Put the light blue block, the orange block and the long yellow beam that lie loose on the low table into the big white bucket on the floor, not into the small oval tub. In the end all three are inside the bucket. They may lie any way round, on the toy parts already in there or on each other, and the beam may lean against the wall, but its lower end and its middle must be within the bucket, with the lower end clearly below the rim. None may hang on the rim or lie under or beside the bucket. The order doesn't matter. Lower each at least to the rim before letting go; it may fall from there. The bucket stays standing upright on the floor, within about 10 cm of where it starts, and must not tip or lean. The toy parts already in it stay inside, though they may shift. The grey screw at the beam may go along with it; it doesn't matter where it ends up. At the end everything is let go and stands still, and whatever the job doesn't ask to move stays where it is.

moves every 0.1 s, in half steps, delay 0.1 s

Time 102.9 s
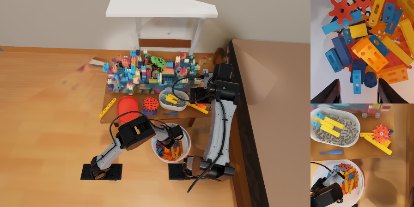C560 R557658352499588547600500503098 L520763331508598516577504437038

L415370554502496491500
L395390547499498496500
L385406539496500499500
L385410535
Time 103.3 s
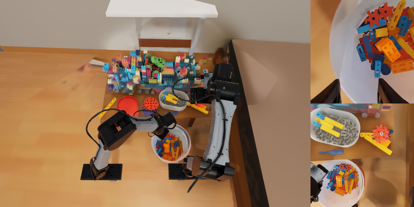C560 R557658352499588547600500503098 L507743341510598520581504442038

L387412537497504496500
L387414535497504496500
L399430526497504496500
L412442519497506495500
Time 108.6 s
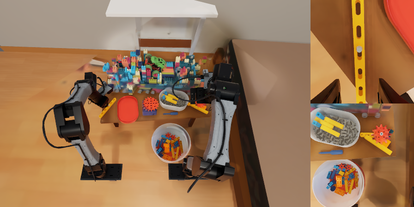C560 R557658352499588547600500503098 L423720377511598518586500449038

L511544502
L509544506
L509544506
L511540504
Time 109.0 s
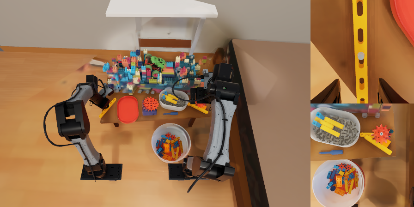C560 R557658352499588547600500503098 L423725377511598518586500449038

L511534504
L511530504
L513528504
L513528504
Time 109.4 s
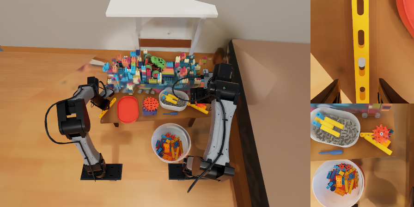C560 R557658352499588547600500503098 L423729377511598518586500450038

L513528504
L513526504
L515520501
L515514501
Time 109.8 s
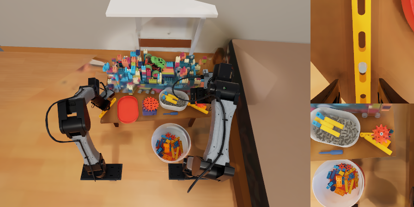C560 R557658352499588547600500503098 L423732377511598518586500450038

L513512504
L513510504
L513510504
L511508502
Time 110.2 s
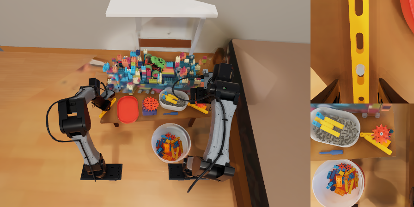C560 R557658352499588547600500503098 L424732377511598517586499450038

L504506501
hold
hold
hold
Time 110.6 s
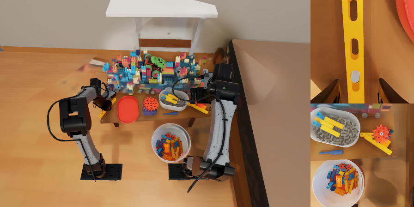C560 R557658352499588547600500503098 L425733378511598517587499450038

hold
L498500500500500502469
L498500500500500500469
L498500500500500500487
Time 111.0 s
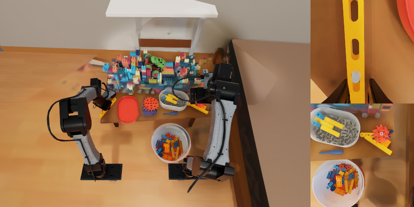C560 R557658352499588547600500503098 L425733378511598517587499450017

L500500500500500500494
L500500498500500500494
L500500498500500500494
L499466506504500499490
L499432515506500501490
L499400516508502500490
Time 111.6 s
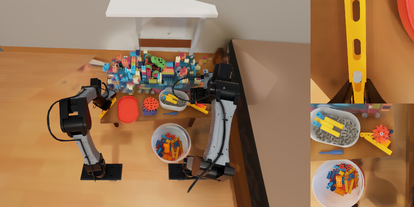C560 R557658352499588547600500503098 L425733376511598513587497450013

L497372527516502501490
L500356533521502502490
L503356528521502502490
L512364518516504501490
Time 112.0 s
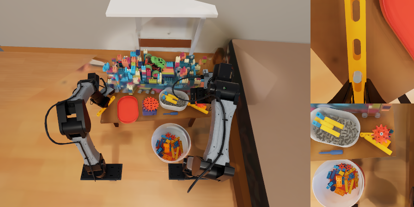C560 R557658352499588547600500503098 L425720376511599512587496450013

L518372511515504501490
L530376506515504501490
L537380501516502501490
L550384494516502501490
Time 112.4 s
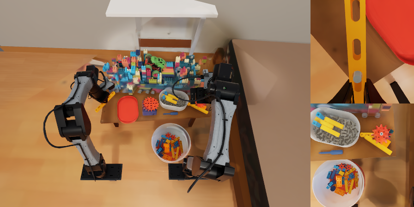C560 R557658352499588547600500503098 L429706374512599510585495448013

L557388489516500501490
L566404485516500499490
L570418482518498498490
L550434486516496499490
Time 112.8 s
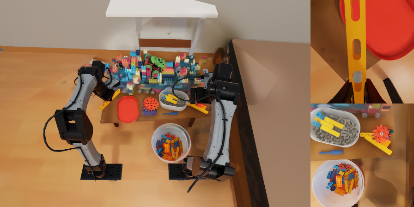C560 R557658352499588547600500503098 L440695371512599510583496445013

L551446480514496499490
L558458472510496500490
L550466474510496500490
L553478469508496498490
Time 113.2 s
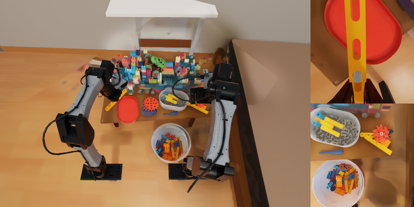C560 R557658352499588547600500503098 L450691367512598513582498443013

L555486467508494498490
L546486473508496498490
L549490472508496498490
L553494471508494498490
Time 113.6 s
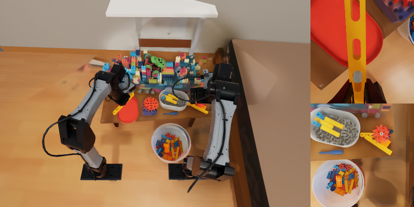C560 R557658352499588547600500503098 L460693363512598513582498443014

L546494475507496496490
L548498472507496496490
L552502473507494496490
L544498475507496496490
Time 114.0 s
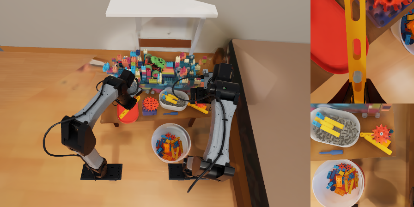C560 R557658352499588547600500503098 L469696358512598513581498442014

L546502475507496496490
L548508474507496496490
L542502477507496496490
L542508477507496496490
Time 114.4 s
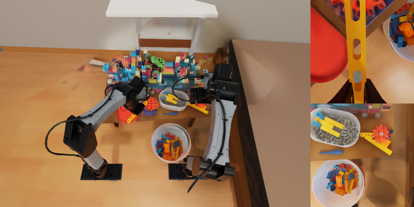C560 R557658352499588547600500503098 L480702353513598513580498440014

L547514479507494496490
L538512478506496499490
L540518478
L545528481504496499490
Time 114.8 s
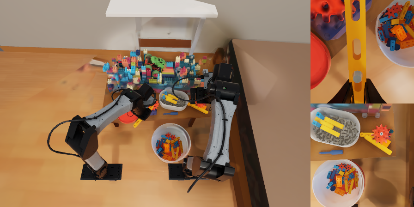C560 R557658352499588547600500503098 L487705350514598516580498440014

L537528482
L537536480
L543540479
L537532482
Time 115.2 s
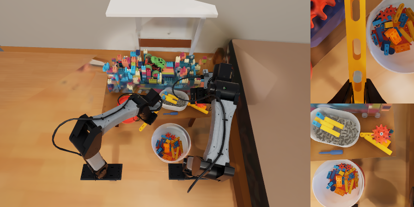C560 R557658352499588547600500503098 L495711346515598516580498440014

L537538480500496502490
L542542484
L534536485502498500490
L533542481
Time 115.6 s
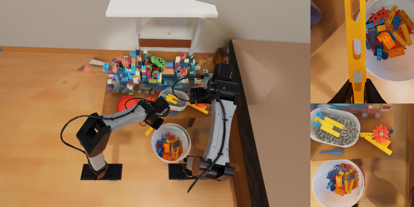C560 R557658352499588547600500503098 L503718342515598516579498439014

L540544484
L534536485
L531544482501498504490
L538546486
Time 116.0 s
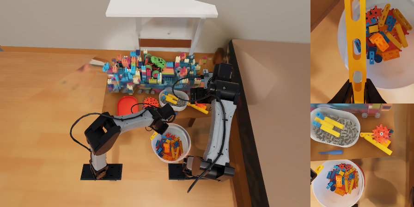C560 R557658352499588547600500503098 L509726339515598516579498438014

L533540489
L534542487
L541544492504498499490
L533536493
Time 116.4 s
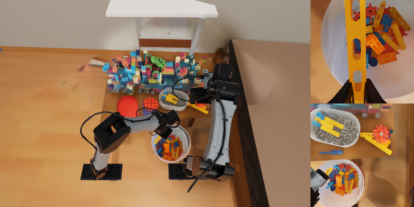C560 R557658352499588547600500503098 L515735336514598515579499438014

L535542493
L544542497505498497490
L539534500505498497490
L541538500
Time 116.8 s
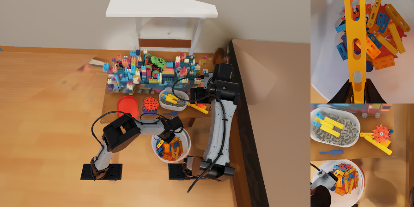C560 R557658352499588547600500503098 L519745332512598514578500437014

L548540505507498495490
L542532508505498495490
L532534506
L531528512505498495490
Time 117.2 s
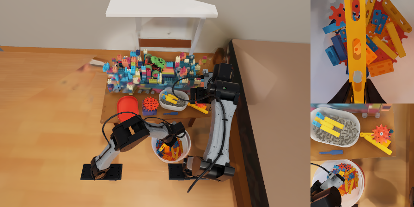C560 R557658352499588547600500503098 L523756330511598514578500437014

L533526514507500495490
L529522511505500495490
L527508511505500495490
L527502515505498495490
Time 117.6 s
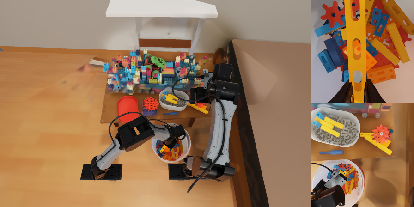C560 R557658352499588547600500503098 L524763329511598514578500437014

L527500515507498495490
L527504515507498495490
L523504514505500495490
L521504514505500495490
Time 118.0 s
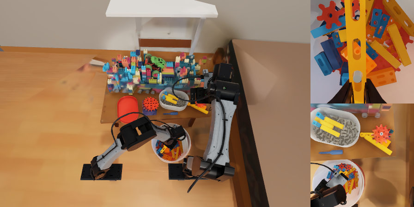C560 R557658352499588547600500503098 L524765329511598514578501437014

L523502516505500495490
L521502514505500495490
L521498514505500495490
L522490516505500495490
